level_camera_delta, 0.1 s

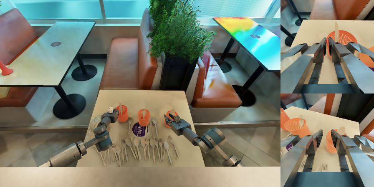R 187 773 486, -21 58 78, 95 -5 30, 27. L -176 810 557, 3 65 76, 100 -4 -1, 6. Base. Camera 916, 0 75 66, 100 0 0

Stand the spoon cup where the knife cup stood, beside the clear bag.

R500506501500500500501 L500495500500500500496
